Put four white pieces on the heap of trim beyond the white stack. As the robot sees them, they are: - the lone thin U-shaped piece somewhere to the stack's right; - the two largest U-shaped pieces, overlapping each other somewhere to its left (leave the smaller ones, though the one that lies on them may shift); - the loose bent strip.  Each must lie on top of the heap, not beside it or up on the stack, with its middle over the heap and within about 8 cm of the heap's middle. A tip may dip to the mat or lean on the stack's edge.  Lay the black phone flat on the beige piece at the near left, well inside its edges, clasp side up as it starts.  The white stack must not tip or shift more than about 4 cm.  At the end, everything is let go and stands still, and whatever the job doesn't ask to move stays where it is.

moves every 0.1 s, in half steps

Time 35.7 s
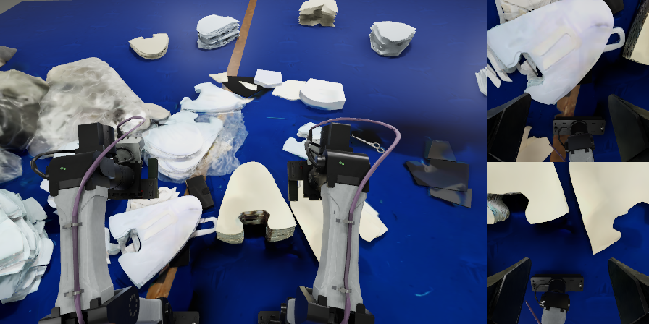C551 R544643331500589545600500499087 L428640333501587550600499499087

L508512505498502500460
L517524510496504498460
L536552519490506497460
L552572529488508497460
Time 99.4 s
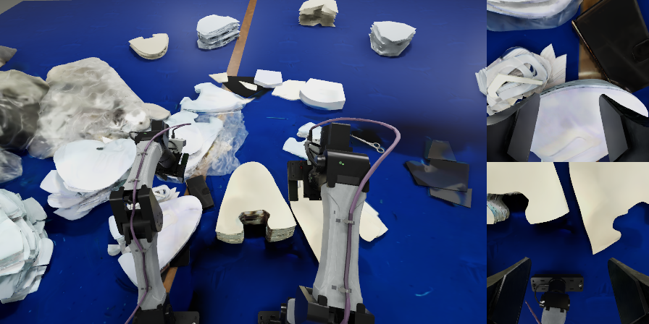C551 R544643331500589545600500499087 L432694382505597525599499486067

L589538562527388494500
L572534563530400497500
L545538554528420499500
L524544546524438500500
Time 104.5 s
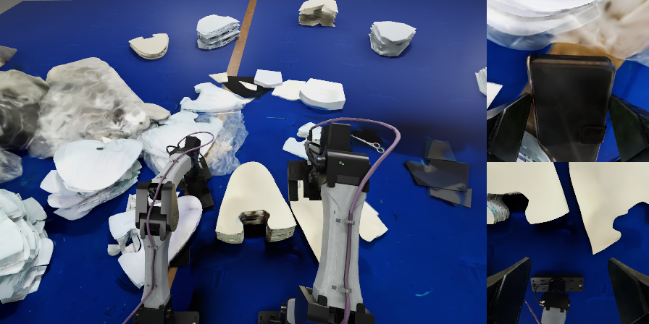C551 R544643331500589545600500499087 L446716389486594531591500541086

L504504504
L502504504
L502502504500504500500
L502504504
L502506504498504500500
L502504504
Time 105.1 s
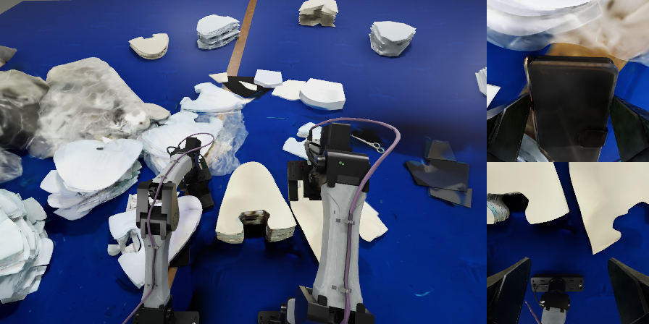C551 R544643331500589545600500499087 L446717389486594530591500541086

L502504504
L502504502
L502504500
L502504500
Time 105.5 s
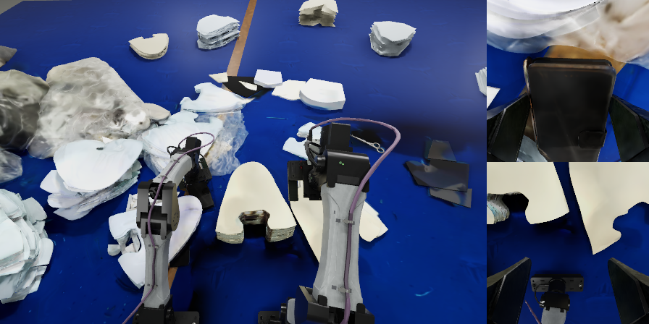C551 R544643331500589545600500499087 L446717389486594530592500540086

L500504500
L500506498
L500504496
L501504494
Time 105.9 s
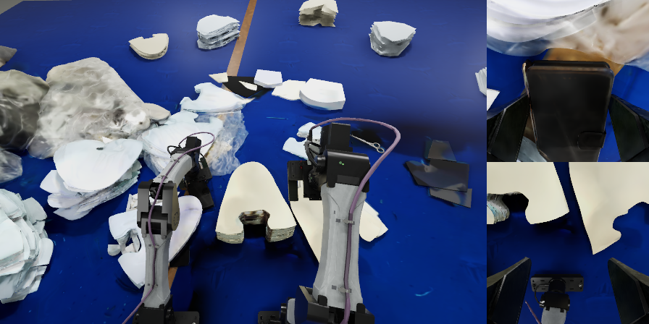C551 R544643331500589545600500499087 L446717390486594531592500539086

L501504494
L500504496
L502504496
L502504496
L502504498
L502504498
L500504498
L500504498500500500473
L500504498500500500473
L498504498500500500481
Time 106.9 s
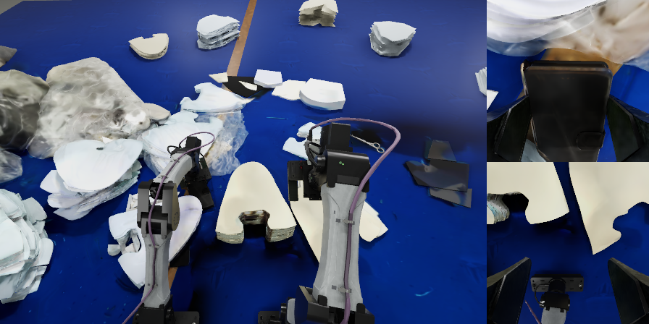C551 R544643331500589545600500499087 L447717390487594531592500539079

L498504496498500500481
L499504494498500500481
L499504494
L498504496
L498504496
L498504496
L498504496
L498504496
L498504496
L498504496
L506500497
L516498499
L530496503498504500490
L542496506
L554496505500508500490
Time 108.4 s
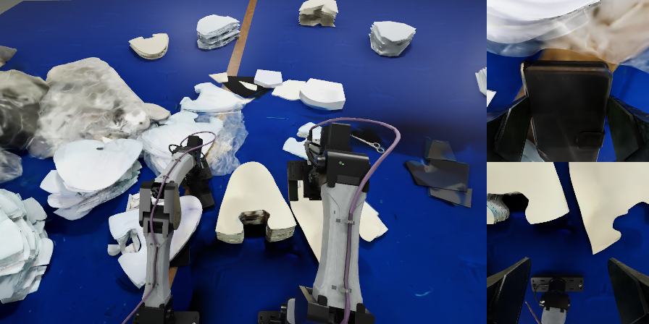C551 R544643331500589545600500499087 L448717391487594530593501538079

L560494506500510500490
L559490510502514500490
L553488509500514500490
L545480510502516500490
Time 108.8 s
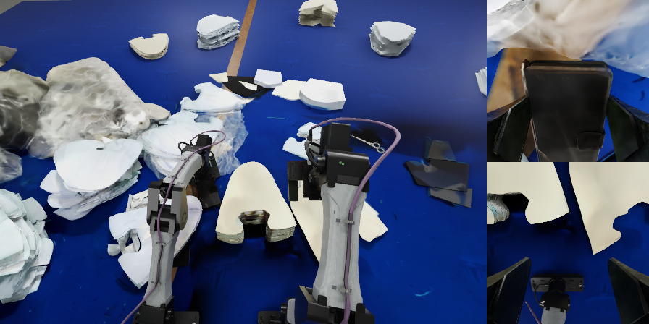C551 R544643331500589545600500499087 L456717393489594532595501531079

L539470512506520501490
L531456511510520501490
L527442515514520501490
L520422518522516502490
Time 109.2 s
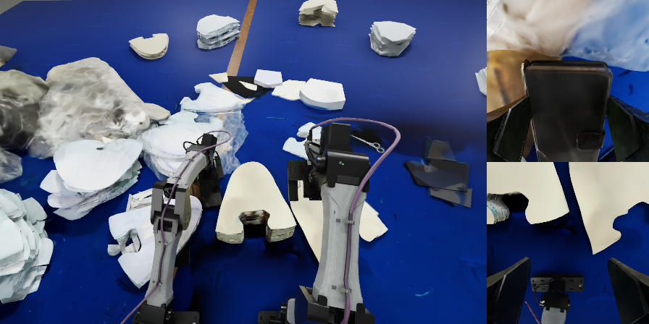C551 R544643331500589545600500499087 L460717393490594533597503523079

L514402519530512501490
L510382517532510501490
L508364517534508501490
L503336534539500496490
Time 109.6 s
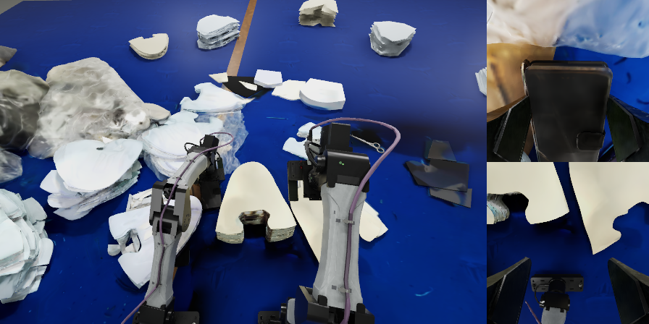C551 R544643331500589545600500499087 L461715392491594534598504517079

L494312544539494492490
L473300550540480484490
L459294550538470475490
L438324518529462473490
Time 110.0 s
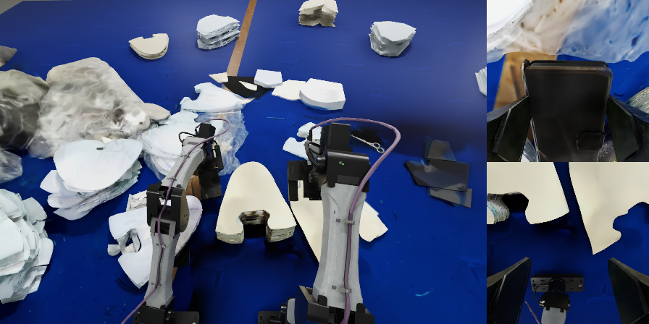C551 R544643331500589545600500499087 L459700398493590543597497523079

L423352487519456472490
L417384442506458474490
L420396414502462478490
L418404388500468480490
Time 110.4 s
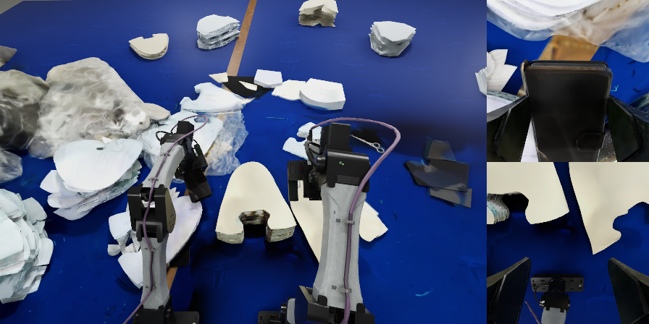C551 R544643331500589545600500499087 L444697388491594533590493542079

L413408379500472482490
L403410376503480484490
L399414378505486486490
L399418376509496489490
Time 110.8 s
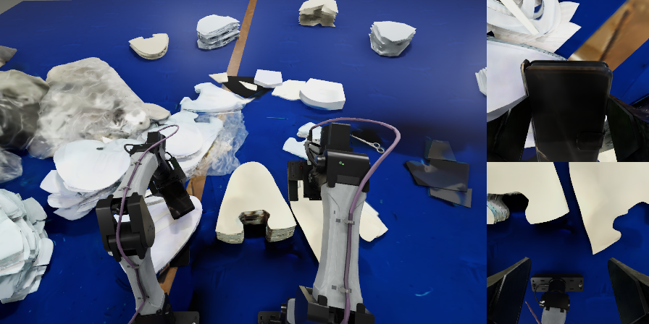C551 R544643331500589545600500499087 L429694370493597523584493554079

L401418378513504491490
L403422374515510493490
L405426373516514496490
L412436365514512497490
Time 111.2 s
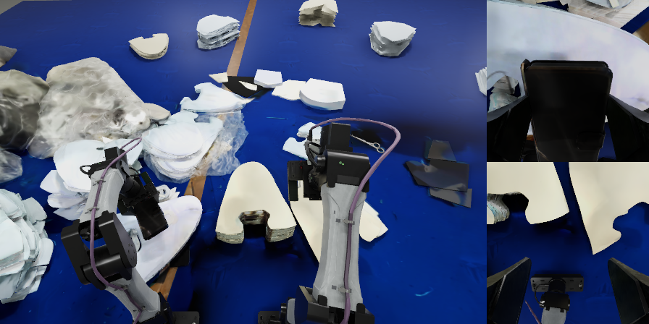C551 R544643331500589545600500499087 L408690347497598521583490556079

L419444360514510497490
L427454355512506499490
L434462351512504501490
L440472350512500503490
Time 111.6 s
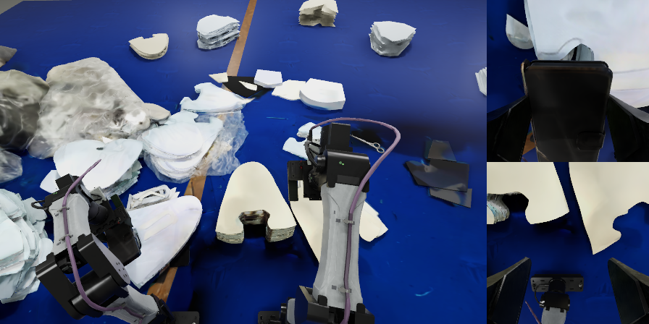C551 R544643331500589545600500499087 L394689326499598521581489558079

L444478348512498505490
L448486349511496507490
L452492351511496509490
L456498351511498513490
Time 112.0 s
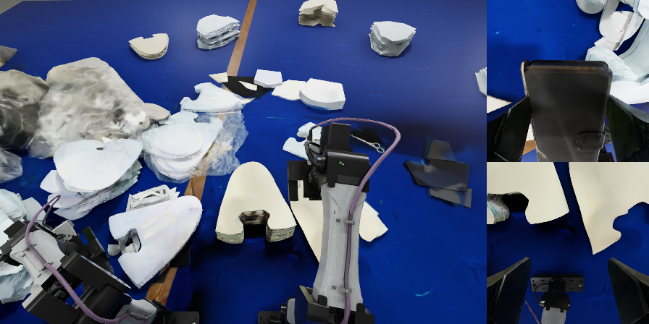C551 R544643331500589545600500499087 L381692296498598520574488566079

L455502353510498517490
L455506355510500523490
L453508357509500529490
L455510359509502533490
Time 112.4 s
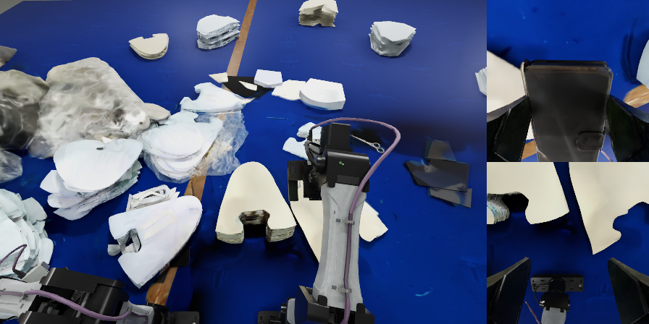C551 R544643331500589545600500499087 L375698269495598521568488572079

L455512359507502535490
L458514374505502535490
L460520386503504530490
L466522412502506526490
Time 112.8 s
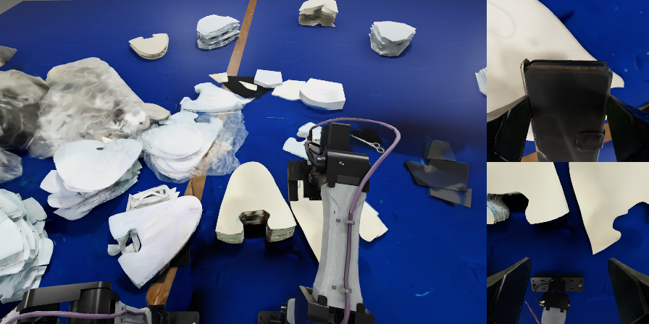C551 R544643331500589545600500499087 L371704247485596522566493575079

L468520429502506526490
L474518457500506524490
L476518476500504520490
L479518492500504518490
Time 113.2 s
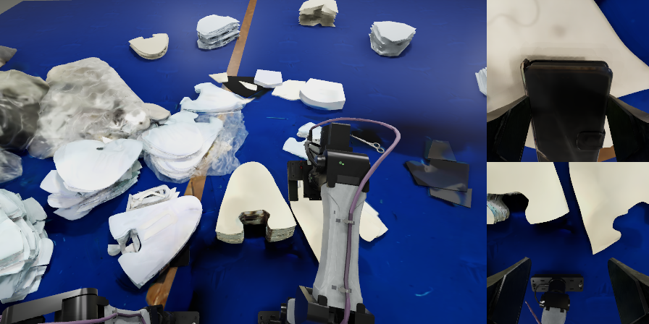C551 R544643331500589545600500499087 L370711240482596523567495574079

L480518498501502516490
L482510496501500516490
L482502496499498516490
L480496496499498516490
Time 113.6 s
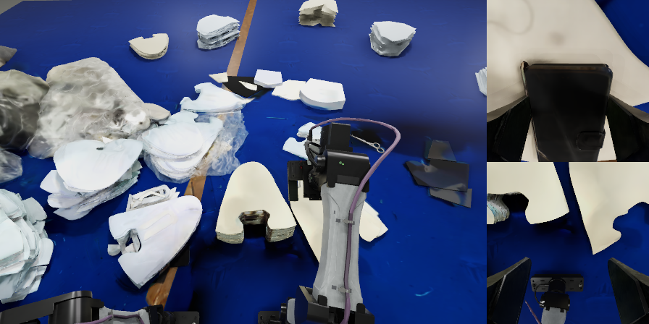C551 R544643331500589545600500499087 L370715240482595524568495573079

L482494496499498516490
L486494497501498514490
L490492497501498512490
L492492497499498510490
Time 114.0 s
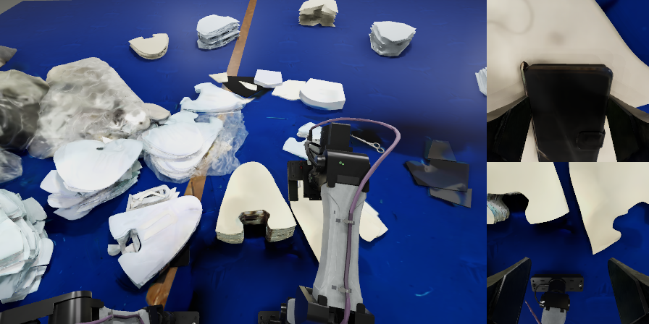C551 R544643331500589545600500499087 L369716240480595524569496573079

L492492497499496510490
L492490497499496510490
L494490497499496508490
L494490497499498508490
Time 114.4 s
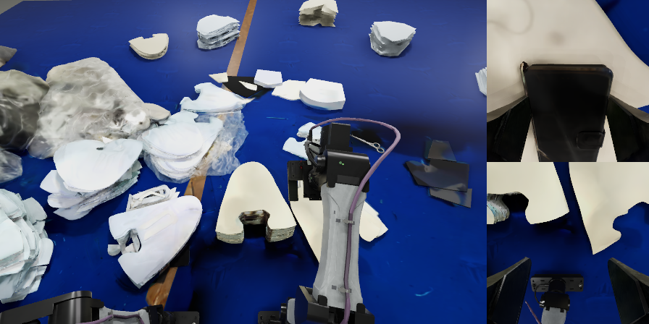C551 R544643331500589545600500499087 L369716240479595524569496573079

L494490497499498508490
L494490497499498508490
L494488497499498506490
L494488497
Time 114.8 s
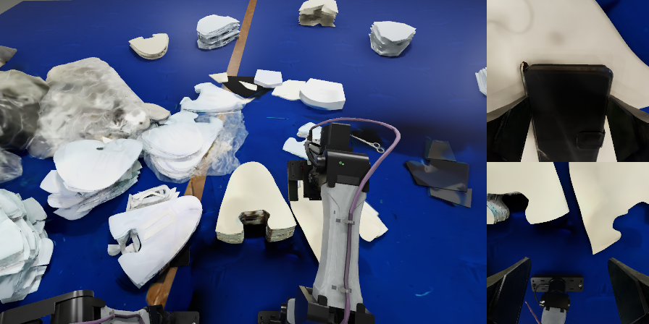C551 R544643331500589545600500499087 L369716240478595524568498573079

L494490497
L496490500
L496490502
L496490502
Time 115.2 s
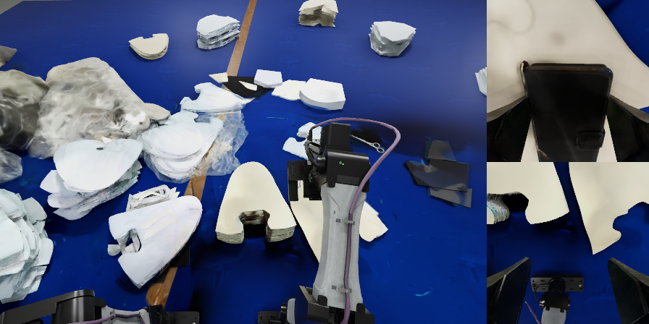C551 R544643331500589545600500499087 L369716240477594524568498573079

L498492502
L498496500
L498496500
hold
hold
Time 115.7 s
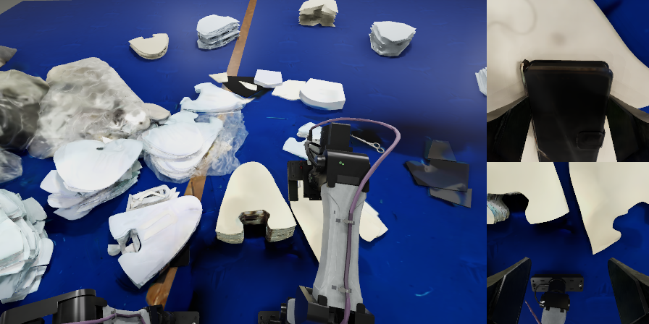C551 R544643331500589545600500499087 L368715240476594524568499573079

L496498500500500500514
L498498500500500500508
L500496502500500500507
L502498504
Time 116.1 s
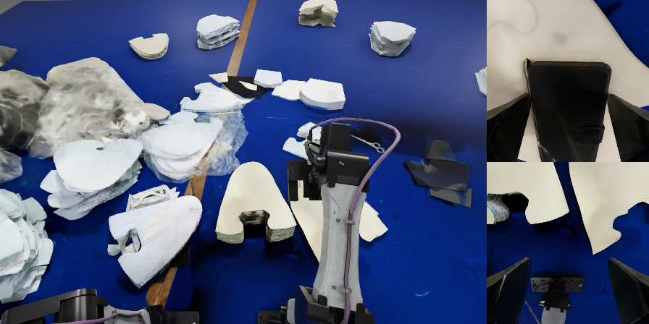C551 R544643331500589545600500499087 L368714240475594523568500574086

L502490504
L504482502
L504470502
L508464505
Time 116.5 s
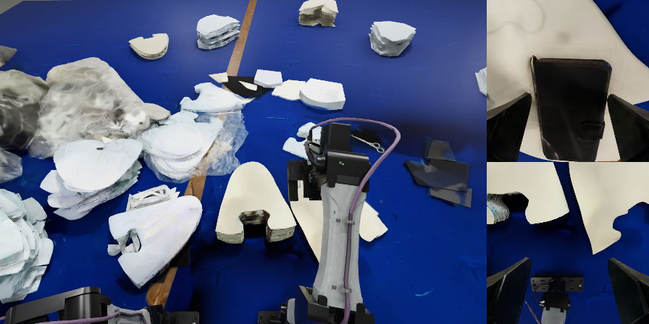C551 R544643331500589545600500499087 L367711239473594523567501574086

L510444505
L512426505
L521404508503500494500
L535394513503500490500
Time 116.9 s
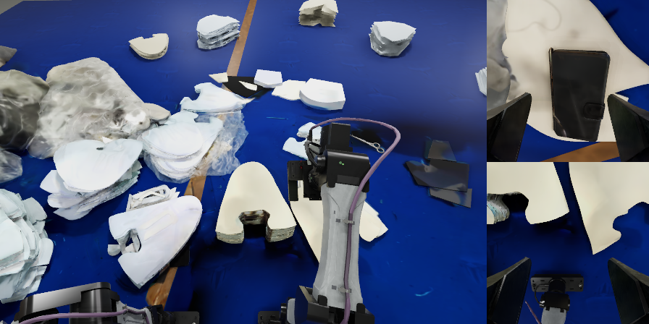C551 R544643331500589545600500499087 L365697238469593521567506574086

L550410521505500486500
L560428524506500482500
L560460524508500481500
L554480521508502481500
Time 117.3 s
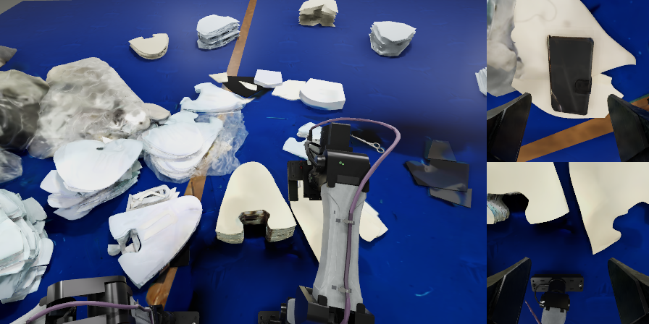C551 R544643331500589545600500499087 L370683240469593521567505574086

L541496514505502484500
L527502511505502486500
L518504506503502490500
L514506503503502492500
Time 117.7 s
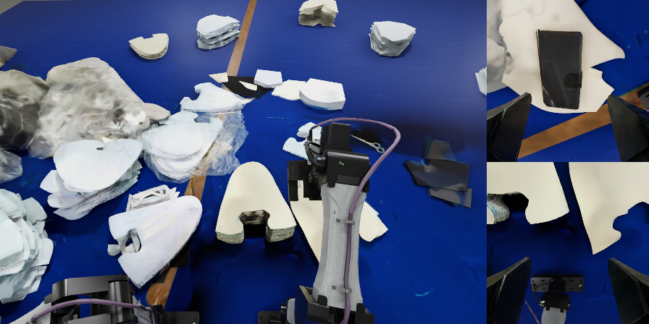C551 R544643331500589545600500499087 L373683242472593522567502574086

L510506503503502492500
L510506503503502494500
L508504503503502494500
L504504500
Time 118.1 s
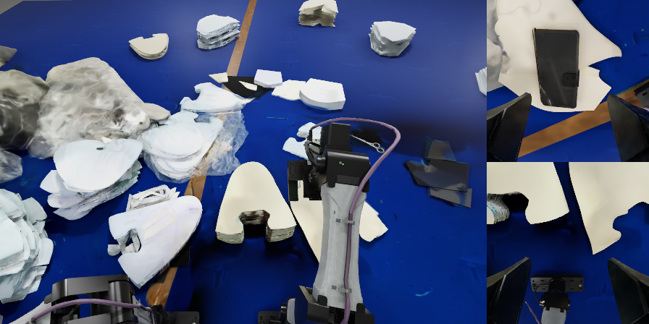C551 R544643331500589545600500499087 L374683242474594523567500574086

L502504500
L500506498
L500506498
L500506500
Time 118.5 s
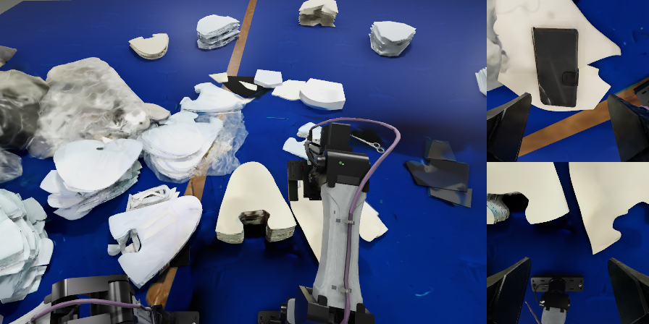C551 R544643331500589545600500499087 L374683242475594523568500574086

L498506500
hold
hold
hold
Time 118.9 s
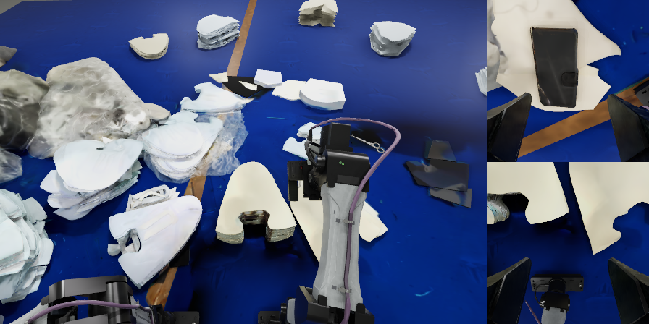C551 R544643331500589545600500499087 L374683242476594524568499573086

hold
hold
hold
hold
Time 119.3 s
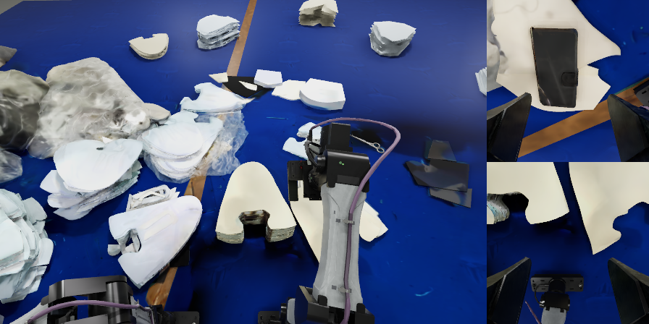C551 R544643331500589545600500499087 L374683242476594524568499573086

hold
hold
hold
hold
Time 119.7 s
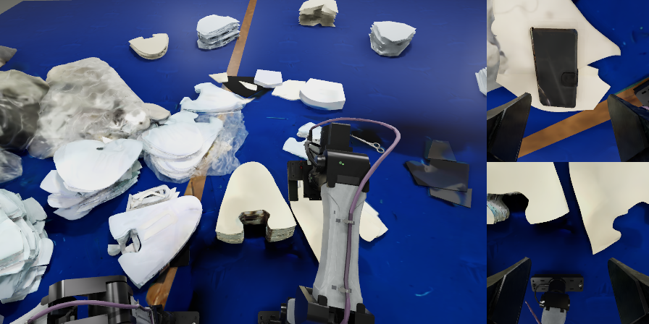C551 R544643331500589545600500499087 L374683242476594524568499573086

hold
hold
hold
hold
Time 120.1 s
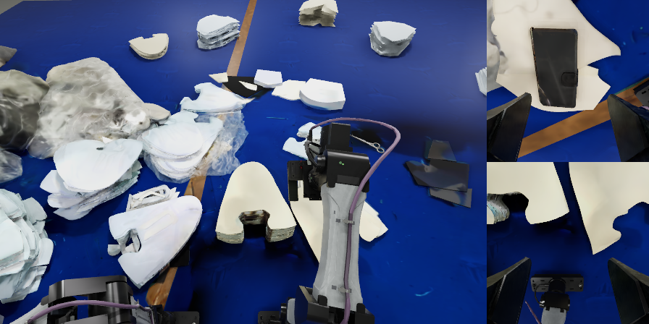C551 R544643331500589545600500499087 L374683242476594524568499573086

done
